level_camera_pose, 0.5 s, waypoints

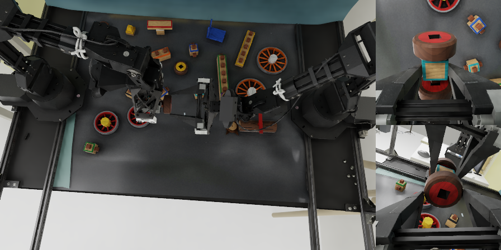R -31 604 230, -100 -4 3, 4 -39 92, 51. L -86 594 233, 0 100 2, 7 -2 100, 31. Camera 811, 1 96 27, 100 -1 0
R492651307400496503504461592051 L478649308500600502507498600031

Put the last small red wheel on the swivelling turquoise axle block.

R497653308400497504505461592009 L479648309502600502506498600000
